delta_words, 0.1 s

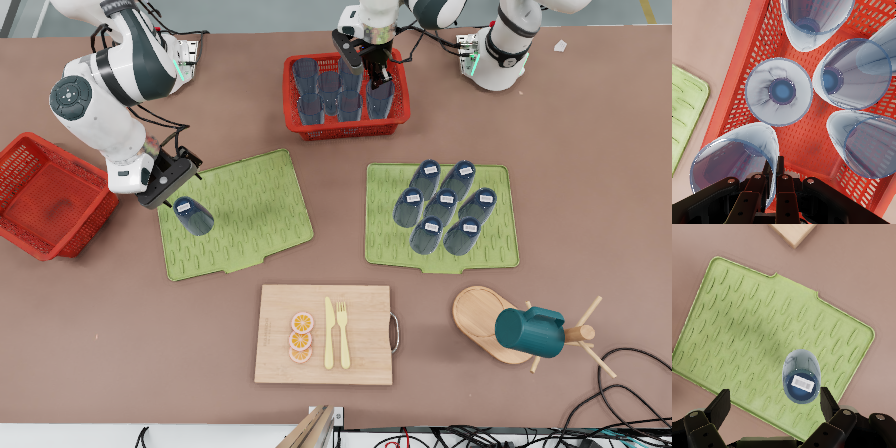R -379 837 403, 12 99 2, -71 10 -69, 89. L 76 881 737, 2 100 -1, -44 1 90, 8. Camera 1040, -3 93 35, 100 3 0

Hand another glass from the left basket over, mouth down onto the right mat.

R right 15 up 19 away 9 tipaway 3 cw 1 tipright 5 close 1 L right 4 up 59 away 6 cw 1 tipleft 1 close 8
